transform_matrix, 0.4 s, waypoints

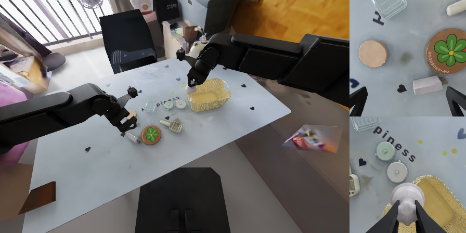R 583 -44 152, 15 30 -94, 89 -46 0, 19. L 440 233 100, 15 -11 -98, -70 -72 -3, 99. Base. Camera 217 24 502, 50 2 -87, -1 -100 -2
right matrix: 0.438 0.886 0.152 0.583 0.835 -0.463 0.298 -0.044 0.334 -0.003 -0.943 0.152; gripper: 0.019
left matrix: 0.701 -0.698 0.148 0.440 -0.690 -0.716 -0.109 0.233 0.182 -0.026 -0.983 0.100; gripper: 0.099
base: 0.000 0.000 0.000

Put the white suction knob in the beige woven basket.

right matrix: 0.462 0.867 0.186 0.605 0.808 -0.498 0.315 -0.075 0.366 0.005 -0.931 0.132; gripper: 0.000
left matrix: 0.650 -0.751 0.117 0.428 -0.740 -0.660 -0.128 0.194 0.174 -0.003 -0.985 0.083
base: 0.000 0.000 -0.001
